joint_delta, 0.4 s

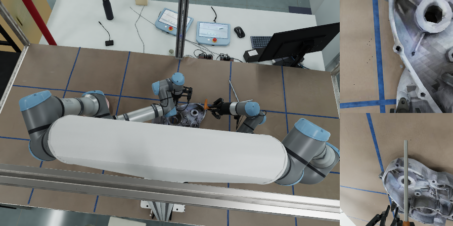R joints 44 -81 100 -20 117 172, 471 -237 196, 27 67 -69, -96 11 -27, 14. L joints -36 -154 -58 -98 -114 30, 560 -17 66, 0 1 -100, -100 7 0, 31. Camera -261 -24 1645, 42 2 -91, 10 -100 2

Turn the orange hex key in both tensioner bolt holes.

R500500500500500500486 L482517397543476588501
